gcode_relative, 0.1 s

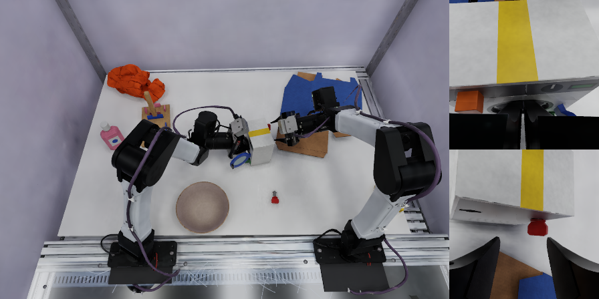R 375 -118 94, 12 87 -48, 82 19 55, 55. L 338 -37 59, 12 -97 -23, -99 -13 1, 0. Camera -137 47 855, 50 1 -86, -1 -100 -2

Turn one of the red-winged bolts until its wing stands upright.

T1 G91 G1 X-0.1 Y0.0 Z0.9 A-0.4 B2.2 C-0.3 S54.3
